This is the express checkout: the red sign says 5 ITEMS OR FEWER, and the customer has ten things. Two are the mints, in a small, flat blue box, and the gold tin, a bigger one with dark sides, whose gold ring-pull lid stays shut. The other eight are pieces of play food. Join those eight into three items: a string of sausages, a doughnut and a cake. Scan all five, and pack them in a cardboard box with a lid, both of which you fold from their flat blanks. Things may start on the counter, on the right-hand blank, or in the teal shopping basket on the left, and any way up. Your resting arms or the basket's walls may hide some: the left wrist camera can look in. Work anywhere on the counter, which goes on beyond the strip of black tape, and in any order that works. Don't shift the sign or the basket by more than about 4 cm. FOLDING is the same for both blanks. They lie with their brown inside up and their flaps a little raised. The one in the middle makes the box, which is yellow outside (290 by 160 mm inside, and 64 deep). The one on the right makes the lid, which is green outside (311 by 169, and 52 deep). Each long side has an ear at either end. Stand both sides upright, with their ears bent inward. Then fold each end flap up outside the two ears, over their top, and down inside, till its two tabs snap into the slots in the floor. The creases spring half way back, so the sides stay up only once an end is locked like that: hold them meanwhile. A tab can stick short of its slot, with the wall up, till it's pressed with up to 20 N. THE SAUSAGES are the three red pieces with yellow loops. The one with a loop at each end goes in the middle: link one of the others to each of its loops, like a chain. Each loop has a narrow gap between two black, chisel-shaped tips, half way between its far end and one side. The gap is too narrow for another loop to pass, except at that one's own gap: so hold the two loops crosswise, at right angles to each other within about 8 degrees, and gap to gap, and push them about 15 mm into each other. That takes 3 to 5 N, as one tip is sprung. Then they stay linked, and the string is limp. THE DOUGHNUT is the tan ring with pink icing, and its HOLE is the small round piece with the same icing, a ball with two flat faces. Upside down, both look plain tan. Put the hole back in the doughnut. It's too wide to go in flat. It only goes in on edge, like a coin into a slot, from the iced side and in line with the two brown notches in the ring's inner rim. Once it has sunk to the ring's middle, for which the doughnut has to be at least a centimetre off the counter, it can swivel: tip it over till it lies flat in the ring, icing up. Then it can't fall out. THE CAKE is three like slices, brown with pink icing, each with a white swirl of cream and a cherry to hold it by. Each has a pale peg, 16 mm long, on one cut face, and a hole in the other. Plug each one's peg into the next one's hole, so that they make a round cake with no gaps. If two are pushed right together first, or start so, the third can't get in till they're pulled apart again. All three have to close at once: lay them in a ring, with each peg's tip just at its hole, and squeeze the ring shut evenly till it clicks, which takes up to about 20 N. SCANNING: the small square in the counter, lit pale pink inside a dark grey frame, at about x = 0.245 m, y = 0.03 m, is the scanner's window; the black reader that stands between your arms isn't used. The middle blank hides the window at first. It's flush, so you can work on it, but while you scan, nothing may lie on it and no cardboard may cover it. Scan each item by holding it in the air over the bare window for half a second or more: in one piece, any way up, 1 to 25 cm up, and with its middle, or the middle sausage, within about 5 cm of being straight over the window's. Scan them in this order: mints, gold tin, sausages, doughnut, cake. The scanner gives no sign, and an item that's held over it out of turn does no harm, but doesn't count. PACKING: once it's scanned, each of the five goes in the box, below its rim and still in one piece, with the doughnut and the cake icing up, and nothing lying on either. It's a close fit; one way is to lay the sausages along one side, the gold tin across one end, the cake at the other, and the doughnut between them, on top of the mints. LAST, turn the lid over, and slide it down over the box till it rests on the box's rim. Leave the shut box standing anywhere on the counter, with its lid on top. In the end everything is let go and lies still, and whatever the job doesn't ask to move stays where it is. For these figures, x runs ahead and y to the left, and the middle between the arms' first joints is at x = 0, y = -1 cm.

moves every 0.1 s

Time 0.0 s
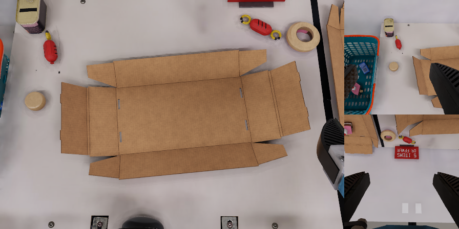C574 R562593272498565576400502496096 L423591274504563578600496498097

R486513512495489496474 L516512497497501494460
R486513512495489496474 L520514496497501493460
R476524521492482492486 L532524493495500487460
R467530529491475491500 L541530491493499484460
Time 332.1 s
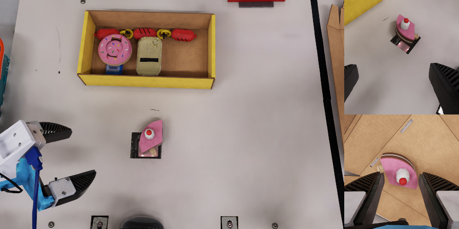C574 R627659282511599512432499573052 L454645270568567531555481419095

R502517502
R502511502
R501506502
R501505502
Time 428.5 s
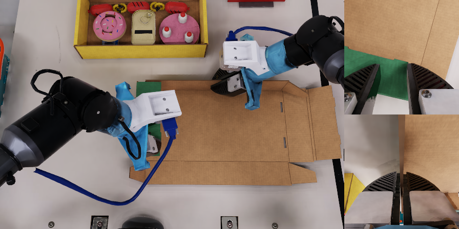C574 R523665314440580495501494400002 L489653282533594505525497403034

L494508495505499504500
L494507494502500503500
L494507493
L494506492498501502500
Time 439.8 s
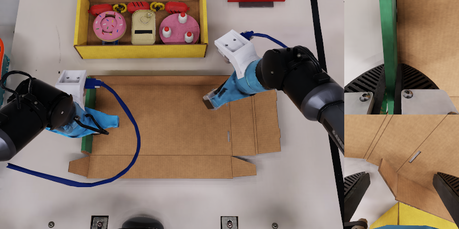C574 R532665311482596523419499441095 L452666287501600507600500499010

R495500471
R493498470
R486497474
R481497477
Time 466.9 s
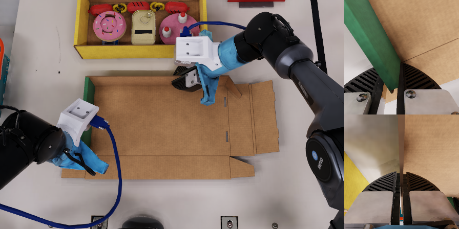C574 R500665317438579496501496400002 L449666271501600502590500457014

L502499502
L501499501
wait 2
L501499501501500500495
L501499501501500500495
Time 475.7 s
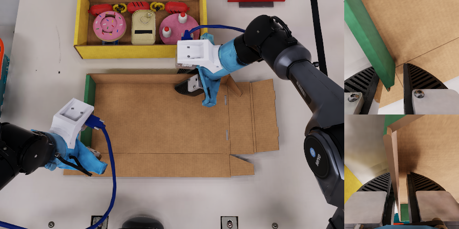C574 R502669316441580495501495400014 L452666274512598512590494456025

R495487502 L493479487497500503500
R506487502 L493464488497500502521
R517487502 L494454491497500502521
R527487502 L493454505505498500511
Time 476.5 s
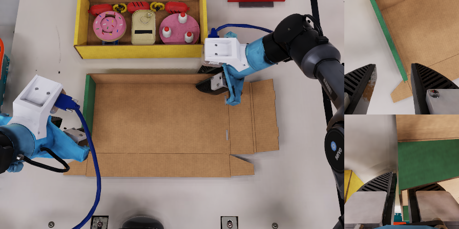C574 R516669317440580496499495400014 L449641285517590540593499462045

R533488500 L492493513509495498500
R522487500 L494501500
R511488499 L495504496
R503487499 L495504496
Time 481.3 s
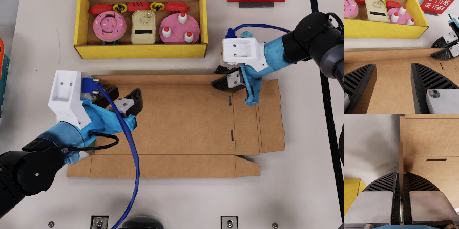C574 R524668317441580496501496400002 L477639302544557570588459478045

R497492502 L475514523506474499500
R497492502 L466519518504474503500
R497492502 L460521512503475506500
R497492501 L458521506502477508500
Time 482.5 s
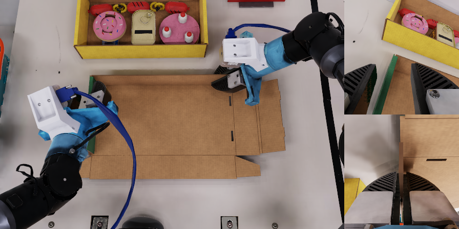C574 R524667317441580495502495400002 L454649307499554584592468521045

R498493502 L498503500
R498494502 L498503500
R498495502 L498503500
R498497502 L498503500
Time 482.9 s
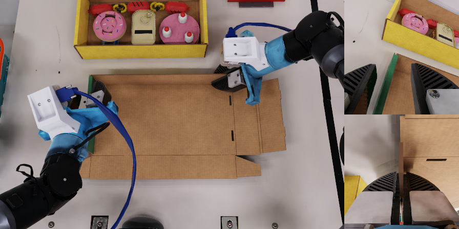C574 R524666317440580495502496400002 L454649307499554584592468522045

R499498502 L498503500
R499498502 L498503500
R499498502 L499503500
R498498502 L499503500
R499499502 L499503500
R499499501 L499503500
R499499501 L499503500
R498499501 L499502500
R499499501 L499502500
R499499501 L499502500
R499499501 L499502500
R498499501 L499502500
R499499501 L499502500
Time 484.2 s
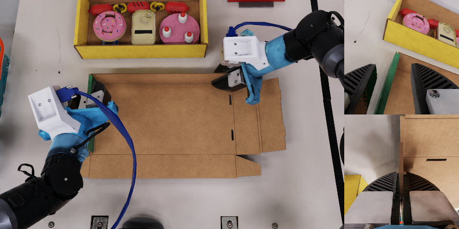C574 R524666317440580496502496400002 L454649307498554584593469522045

hold
hold
hold
R499500501 L500504500500501501487
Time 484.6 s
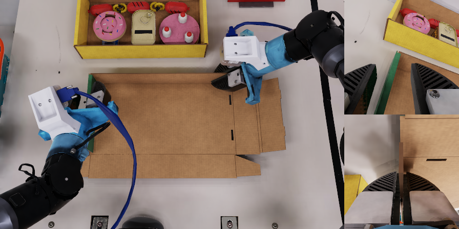C574 R523666317440580496502496400002 L454649307497554584593470522042

R499502501 L500508500500501501487
R499503501 L500512500500501500492
R500504501 L501513501
R500506500 L500513501
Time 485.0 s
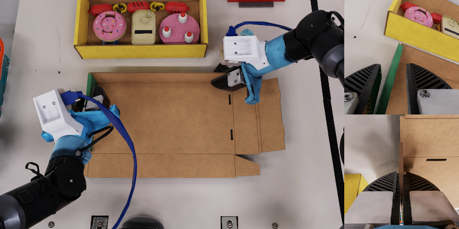C574 R523666317440580496501496400002 L454654307498555584593471521032

R500507500 L499513502
R500508500 L499512502
R501509500 L499511502
R501510500 L499508502
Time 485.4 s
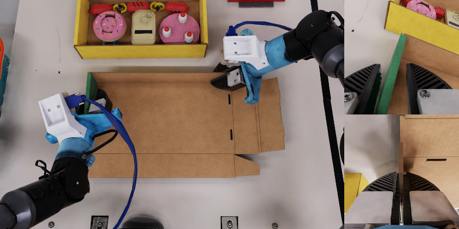C574 R523666317439579496502496400002 L454658307498555584593471521032

R501510500 L499506502
R501510500 L499502502
R501510499 L498501502
R501509498 L498500501
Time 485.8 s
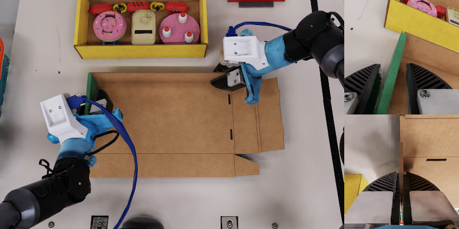C574 R523666317439579496502497400002 L454659307499554584593471520032

R501508499 L498500501
R501507500 L498500501
R501506500 L498500501
R501506500 L498499501
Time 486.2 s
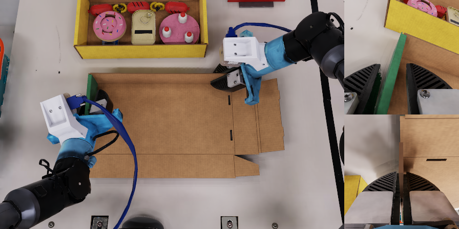C574 R523667317439579496502496400002 L454659307499554584593471520032

R501506500 L498499501
R501506500 L498499501
R501506500 L498499501
R501505500 L498500501
R500503500 L498499501
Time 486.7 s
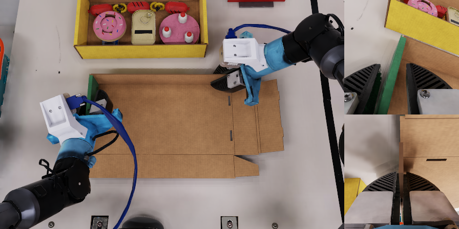C574 R523668317440580496501496400002 L454659307499554584593471521032

hold
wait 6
L500497501
L499495501
L499495500
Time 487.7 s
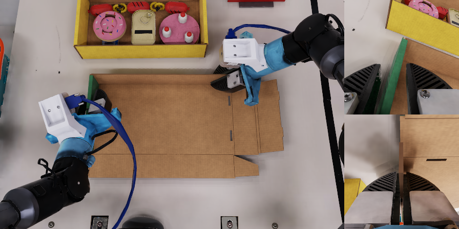C574 R523668317440580496501496400002 L454659307498554584593471521032

L500496500
L501498500
hold
L501498499499500500468
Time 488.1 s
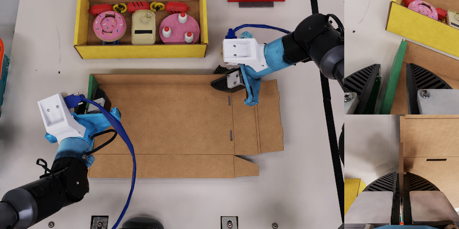C574 R523668317440580496501496400002 L453658307498554584593471521032

L501498499499500500468
L501498500499499499480
L500498501500496496482
L500497501500496495482
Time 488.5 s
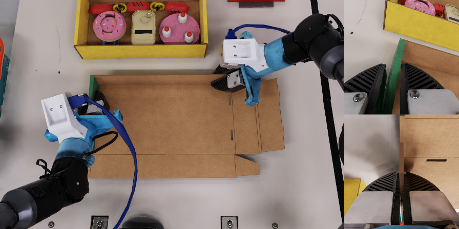C574 R523668317440580496502497400002 L454659307499554584596476517018

L500497501500496494482
L499497501500496494490
L499498501500496494490
L499498501500496494490
L499498501500495494490
L499498501500495494490
L499497501500496495490
L499497501500496495490
L499498501500496495490
L499497501500495494490
L500497501500495494490
L500497501500496495490
L499497501500496494490
L499497501500495494490
R500500500 L499497501500495494490
R500501501 L500497502500495493490
R500502501 L500497501500495491490
R500503501 L499497501500495489490
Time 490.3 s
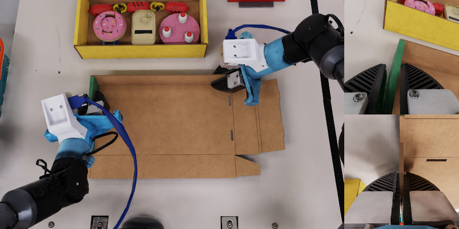C574 R524668317440580496502497400002 L454659307499554584596476516018

R500504501 L499498501500494487490
R500505501 L499498502500494486490
R500506501 L500497502500494485490
R500508501 L500497502500493484490
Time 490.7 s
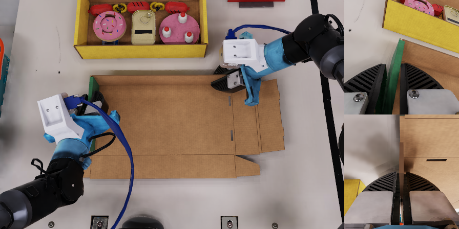C574 R524668317440580496502496400002 L454659307503554584594470516018

R500508501 L500498502499493483490
R500508501 L500498502499493483490
R500508501 L500498502499492483490
R500508501 L500497501499492482490
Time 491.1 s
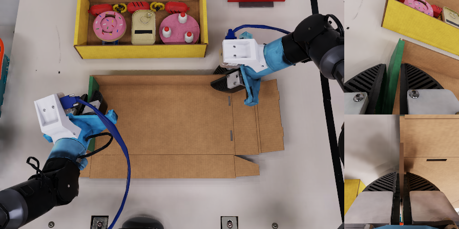C574 R523668317440580496502496400002 L454659307506554584593466515018

R500508501 L500497501498491480490
R501507501 L501498500498491478490
R501507501 L501498500498490478490
R501507501 L502498500497490478490
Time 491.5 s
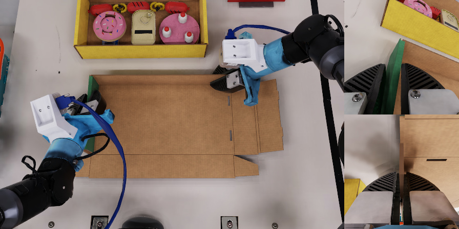C574 R523668317439579496501496400002 L454659307509553584591461515020

R501507501 L501498500497490481490
R501508500 L501498500497490482490
R501507501 L501498500497490483490
R501507501 L501498500497490483490
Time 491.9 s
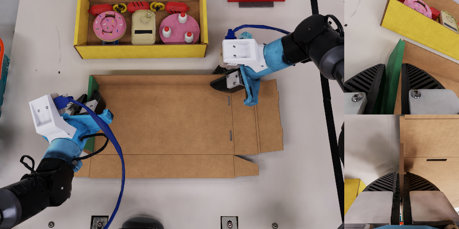C574 R523668317439579496501496400002 L454659307510553584590459515020

R501507500 L501498500497490484490
R501507500 L501498500497490484490
R501507501 L501498500497490484490
R501507501 L501498500497490484490
R501507500 L501498500497490484490
R501507500 L501498500497490484490
R501507501 L501498500497490484490
R501507501 L501498500497490484490
R501507501 L501498500498491486490
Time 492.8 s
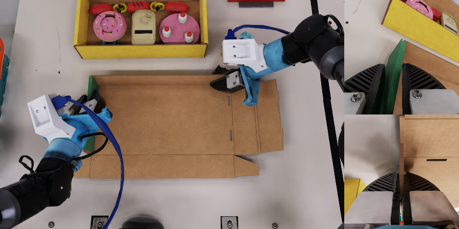C574 R523668317439579496502497400002 L454659307510553584588455518022

R502507501 L501498501498493488490
R502507501 L501498501499493489490
R502507501 L501499501499493489490
R502509501 L501498501499493489490
R502511501 L500498501498492489490
R502511501 L500499501498491488490
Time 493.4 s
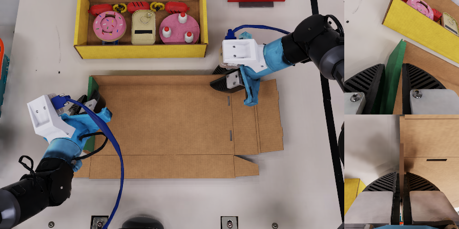C574 R523668317439579496502497400003 L454659307510554584587455519022

R501510500 L500499501498490488490
R501510500 L500498501499489489490
R502510500 L500498502499489489490
R501510500 L500499502499490490490
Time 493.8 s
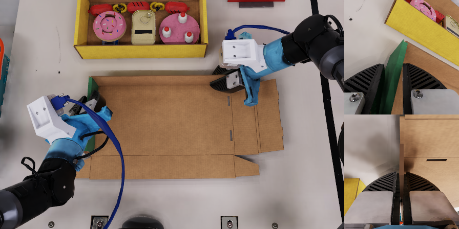C574 R523668317439579496502497400003 L453659306508554584585453523023

R502510500 L500498503499490490490
R502510500 L500498503500490491490
R502510500 L500498503500490491490
R502510500 L500498504500491491490
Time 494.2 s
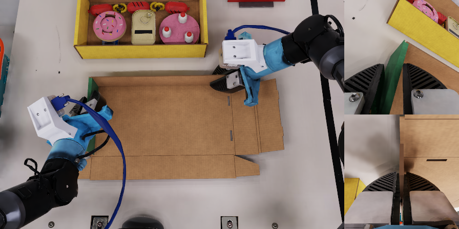C574 R523668317439579496503497400003 L453659306505555583584453526024

R502510500 L500498504500493490490
R502510500 L500498504501493489490
R502510500 L501499504501493488490
R502510500 L501498504500493488490
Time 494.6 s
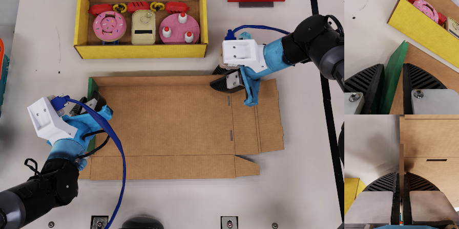C574 R523668317439579496503497400003 L453659306505555583584452526024

R502510500 L501498504500493487490
R502510500 L502498504500493486490
R502510500 L501498503500493486490
R502510499 L502498503500493485490
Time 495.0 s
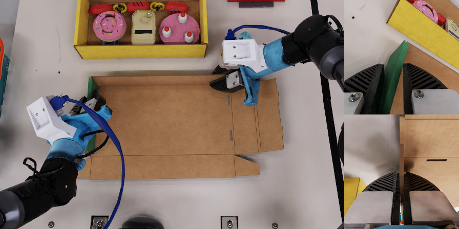C574 R523668317439579496503498400002 L453659306506554584583451526024

R502510499 L502498503500493485490
R502510499 L502498503499493485490
R502510499 L502498503499493485490
R502510499 L502498502499493486490
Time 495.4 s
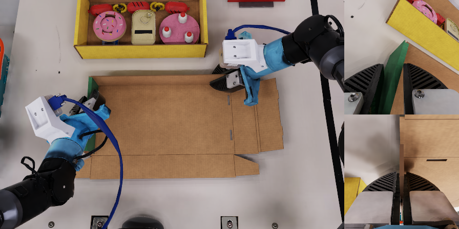C574 R523668318439579497503498400002 L453659307508554584582449525025

R502510499 L502498502499493486490
R502510498 L502498502499492487490
R502510499 L502498502499492487490
R502510499 L502498502499493487490
R502510499 L501498502499492487490
R502510499 L502499502499492487490
R502510498 L502498502499493488490
R502510499 L502498502499493488490
R502510499 L502498502499493488490
R502510499 L502499502499492488490
R502510499 L502498502499492488490
R502510499 L502498502499493488490
R502510499 L501498502499493488490
R502508499 L501498502500494493490
R502507498 L501498502500496499490
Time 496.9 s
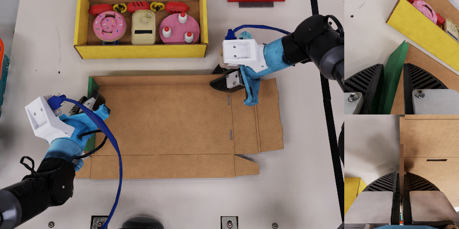C574 R523668318439579497503498400003 L453659307508554584582448526025

R502507499 L500498502500497504490
R502506499 L500498502501499509490
R502504499 L500498503501502513490
R502504499 L500498503502505517490
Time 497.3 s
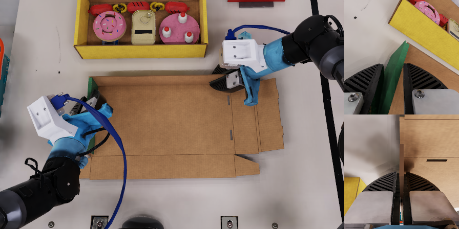C574 R523668317438579496503498400003 L453658306503556583584453528025

R502504499 L500497503502507520514
R503504500 L499497503502507521508
R503504500 L499498503503506518506
R503504499 L500500502502508517500
